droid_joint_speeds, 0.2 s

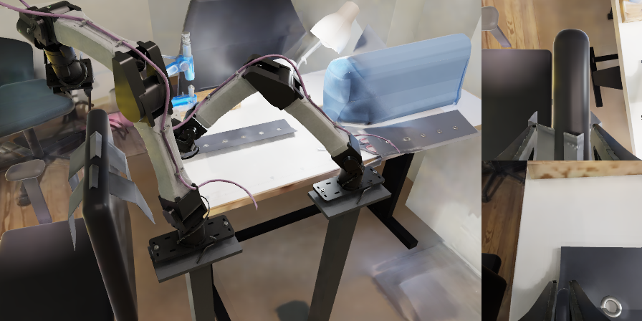R joints 60 135 92 -15 44 50, 370 165 37, 79 -4 -61, -6 -100 -1, 8. L joints 30 103 113 -80 16 36, 363 388 277, 42 -7 -90, -15 -99 1, 37. Camera -612 381 802, 69 -32 -65, -41 -91 0

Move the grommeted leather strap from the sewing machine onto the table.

[0.02, 0.15, 0.19, -0.10, 0.03, 0.05, 1.00, 0.00, 0.00, 0.00, 0.00, 0.00, 0.00, 0.57]
